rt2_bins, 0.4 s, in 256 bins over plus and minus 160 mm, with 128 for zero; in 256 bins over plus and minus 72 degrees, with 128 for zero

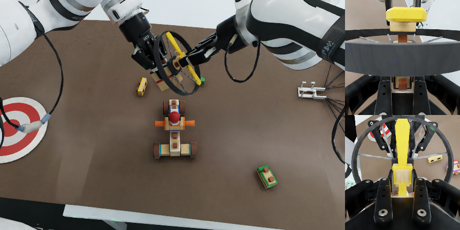R 467 24 316, -2 75 -66, 89 -30 -36, 31. L 464 85 260, -48 -58 -66, -88 30 38, 32. Camera -7 8 859, 49 6 -87, 10 -99 -1

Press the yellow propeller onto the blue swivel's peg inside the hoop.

0 128 128 128 128 128 128 254 128 128 128 128 128 128 254
